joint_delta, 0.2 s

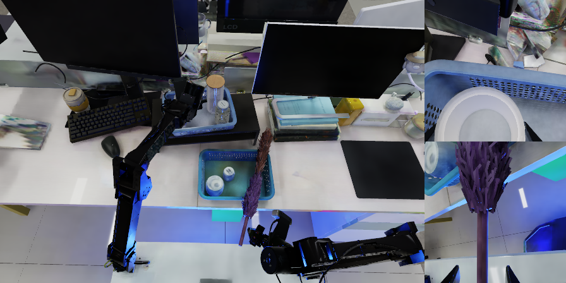R joints 99 42 35 -54 37 111, 84 -116 112, 53 46 -72, -23 -74 -64, 38. L joints -24 123 119 -41 -31 -29, 553 147 190, 74 22 -63, 29 -96 0, 64. Camera -88 29 953, 52 0 -85, 2 -100 2

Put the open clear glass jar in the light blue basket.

R500502505493505501500 L502503501500474498459
